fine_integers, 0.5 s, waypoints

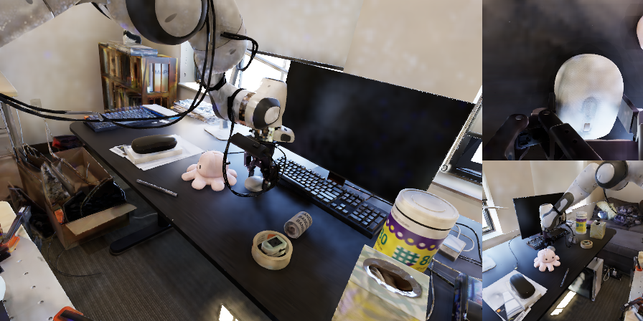R 723 -32 15, 1 0 -100, 13 99 0, 62. Camera 60 -447 474, 72 54 -44, 64 -76 13
72284,-3243,1496,1975,31276,-64,6237

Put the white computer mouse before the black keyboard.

72184,-3095,1492,1988,31363,51,2213
